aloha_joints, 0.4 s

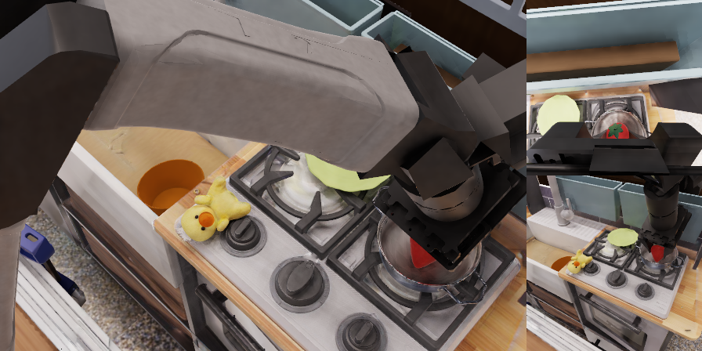R joints -29 109 76 -30 -12 -22, 375 -184 44, 48 -3 -88, -7 -100 -1, 36. Camera 56 -281 598, 40 39 -83, 70 -71 0
[-0.502, 1.907, 1.327, -0.528, -0.208, -0.377, 0.49]

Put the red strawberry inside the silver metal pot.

[-0.502, 1.910, 1.327, -0.527, -0.208, -0.377, 0.69]
